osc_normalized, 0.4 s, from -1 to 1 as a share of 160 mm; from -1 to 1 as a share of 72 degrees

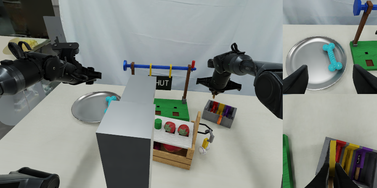R 510 -205 150, 52 -9 -85, -15 -99 2, 5. L 318 280 272, 82 2 -57, 5 -100 4, 57. Camera -176 -22 566, 81 17 -56, 20 -98 0

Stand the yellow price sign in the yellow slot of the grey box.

[-0.012, -0.156, -0.185, 0.004, 0.046, -0.084, 1.00, -0.094, 0.049, -0.012, 0.021, 0.050, -0.007, -0.15]
